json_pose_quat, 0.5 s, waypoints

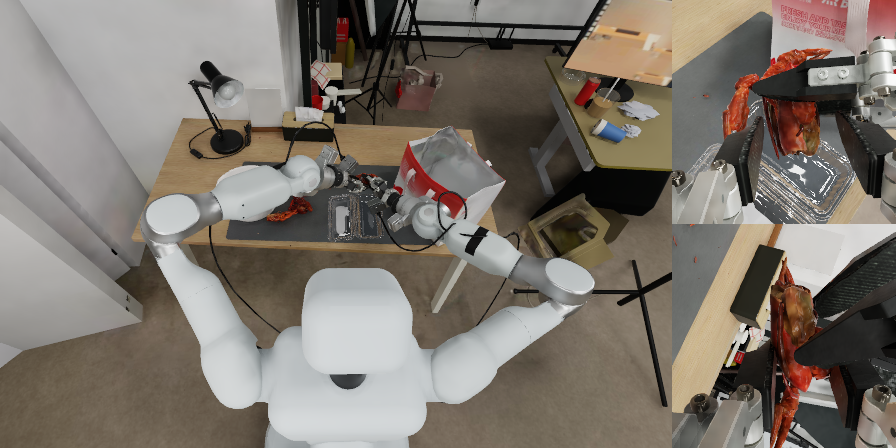R 647 -82 246, 80 54 -26, 6 35 94, 31. L 620 -69 252, 44 -60 -67, -75 -66 11, 44. Camera -148 37 1151, 56 -2 -83, 0 -100 2
{"right": {"position": [0.647, -0.082, 0.246], "rotation": [0.353, 0.279, 0.741, 0.498], "gripper": 0.031}, "left": {"position": [0.620, -0.069, 0.252], "rotation": [0.210, 0.841, -0.357, 0.349], "gripper": 0.044}}

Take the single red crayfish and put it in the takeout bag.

{"right": {"position": [0.651, -0.132, 0.286], "rotation": [0.300, 0.370, 0.734, 0.485], "gripper": 0.000}, "left": {"position": [0.586, 0.005, 0.307], "rotation": [0.215, 0.814, -0.385, 0.377]}}
